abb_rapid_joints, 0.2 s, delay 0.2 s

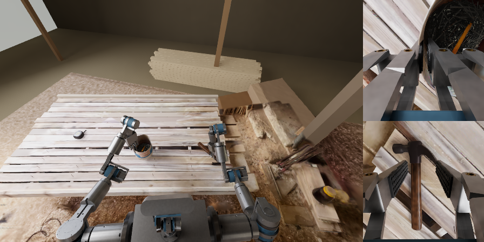R joints 155 -88 -98 -61 -8 127 140, 522 -354 237, -1 -25 -97, -61 77 -19, 45. L joints -150 -96 118 -59 -23 118 -75, 579 293 292, -4 4 -100, 71 -70 -5, 5. Camera -75 -33 1360, 66 -4 -75, -7 -100 0
T_ROB_R: MoveAbsJ [155.4,-87.9,-98.0,-60.6,-7.9,126.6,139.7], vmax, fine, tool0;
T_ROB_R: g_MoveTo 44.9;
T_ROB_L: MoveAbsJ [-150.1,-96.2,118.2,-58.9,-22.8,117.7,-75.4], vmax, fine, tool0;
T_ROB_L: g_MoveTo 5.1;

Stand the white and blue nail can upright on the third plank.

T_ROB_R: g_MoveTo 47.1;
T_ROB_L: MoveAbsJ [-148.8,-102.0,120.1,-60.3,-21.5,118.6,-80.9], vmax, fine, tool0;
T_ROB_L: g_MoveTo 0.0;
